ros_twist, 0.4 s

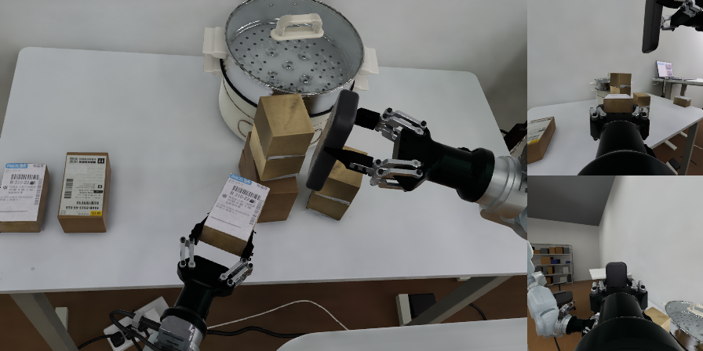R 373 -7 437, 35 94 1, 94 -35 0, 62. L 379 98 171, 89 -44 -9, -44 -90 2, 70. Camera 8 202 915, 52 -19 -83, -11 -98 16

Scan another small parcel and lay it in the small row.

right_twist: {linear: {x: 0.000, y: 0.000, z: 0.000}, angular: {x: 0.00, y: 0.00, z: 0.00}}
right_gripper: {position: 0.022}
left_twist: {linear: {x: 0.052, y: 0.085, z: -0.055}, angular: {x: 0.02, y: 0.09, z: 0.25}}
left_gripper: {position: 0.029}
